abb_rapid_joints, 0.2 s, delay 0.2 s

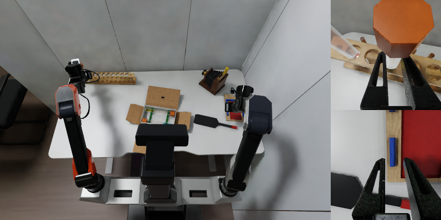R joints -15 115 -58 4 7 -6, 397 -387 71, 43 -2 -90, -5 -100 0, 19. L joints 14 141 -98 -19 1 0, 615 493 117, 84 26 -48, 27 -96 -4, 16. Camera -114 -35 986, 48 2 -88, 2 -100 -1
T_ROB_R: MoveAbsJ [-14.5,114.7,-58.3,4.0,7.5,-5.9], vmax, fine, tool0;
T_ROB_R: g_MoveTo 19.5;
T_ROB_L: MoveAbsJ [13.8,141.2,-98.1,-18.5,0.8,-0.1], vmax, fine, tool0;
T_ROB_L: g_MoveTo 16.4;

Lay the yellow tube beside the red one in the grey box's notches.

T_ROB_R: g_MoveTo 20.1;
T_ROB_L: MoveAbsJ [14.0,139.2,-102.0,-12.4,0.7,0.0], vmax, fine, tool0;
T_ROB_L: g_MoveTo 0.0;
